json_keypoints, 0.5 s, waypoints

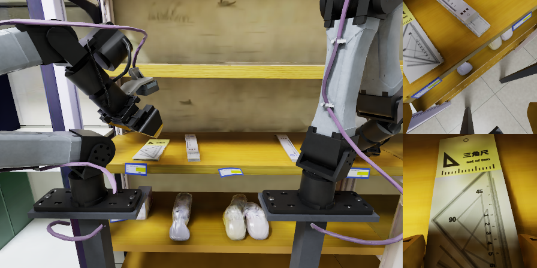R 250 -417 19, 76 4 -65, -3 -100 -9, 74. L 105 142 127, 50 -41 -76, -62 -79 2, 93. Camera -414 -8 282, 95 2 -31, 2 -100 0
{"right": {"points": [159.2, -421.2, 97.0, 251.5, -370.1, 23.1, 248.7, -463.3, 14.5]}, "left": {"points": [45.2, 191.4, 219.0, 69.8, 97.4, 128.7, 139.6, 186.2, 125.9]}}

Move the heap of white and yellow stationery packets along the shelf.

{"right": {"points": [161.3, -421.4, 100.3, 255.6, -369.6, 30.7, 255.2, -458.8, 21.6]}, "left": {"points": [80.9, 157.6, 164.3, 114.0, 69.2, 71.1, 177.6, 162.6, 73.6]}}
